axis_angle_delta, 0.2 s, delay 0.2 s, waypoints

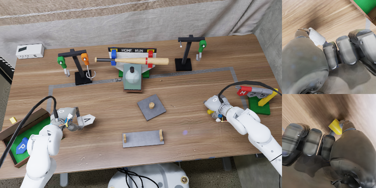R 508 -342 16, 6 -31 -95, -99 -12 -2, 21, tips -47 -145 238, -45 -175 238, -21 -138 141, 0 -139 138, 20 -145 131. L 496 302 107, -2 -6 -100, 96 27 -4, 43, tips -55 135 236, -54 190 237, -21 140 139, 0 142 135, 20 148 127. Camera 115 69 1030, 47 -6 -88, -13 -99 0

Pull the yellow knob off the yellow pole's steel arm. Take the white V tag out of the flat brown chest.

right position: -0.1 0.3 0.0; rotation: -0.02 0.93 0.36 0.5; gripper: 0.0
left position: 4.3 -13.7 -6.0; rotation: 0.13 0.04 -0.99 32.0; gripper: 0.0; middle: 0.0 0.0 0.0
